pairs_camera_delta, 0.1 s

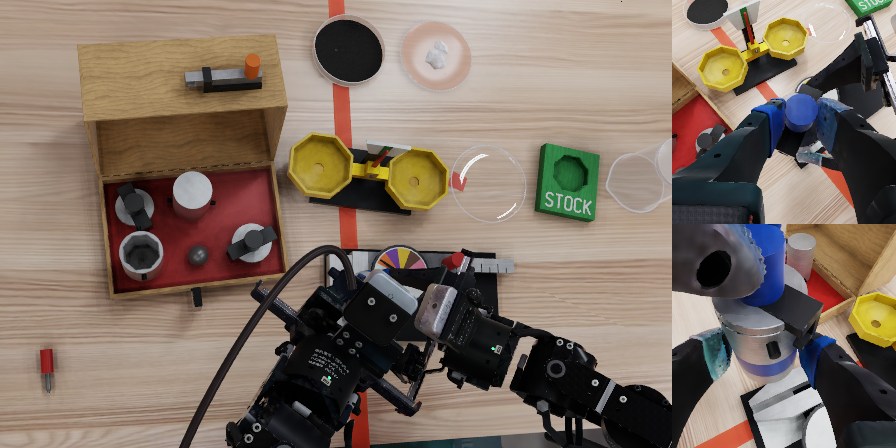R 21 72 772, -90 -34 28, 41 -88 26, 40. L 31 60 714, 37 -51 78, 79 61 2, 19. Camera 873, 20 -20 -96

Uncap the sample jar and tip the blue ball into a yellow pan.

R: position x=-1 y=+1 z=-2 rotation rx=+0.0 ry=+0.1 rz=-0.1 grip=-40 | L: position x=+3 y=-3 z=-15 rotation rx=+0.4 ry=+0.0 rz=-0.1 grip=-19
